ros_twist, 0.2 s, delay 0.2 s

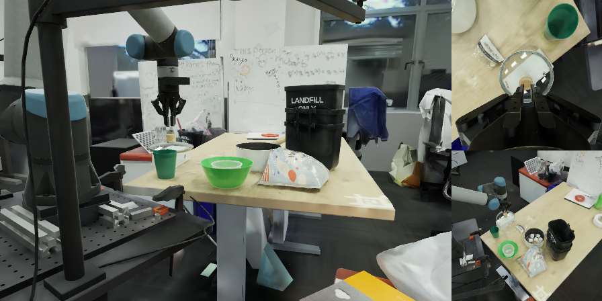R 441 224 164, 0 0 -100, -98 17 0, 14. Camera -204 -704 278, 70 69 -20, 70 -71 0

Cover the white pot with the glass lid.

twist: {linear: {x: 0.004, y: -0.001, z: -0.078}, angular: {x: 0.01, y: -0.01, z: 0.00}}
gripper: {position: 0.053}
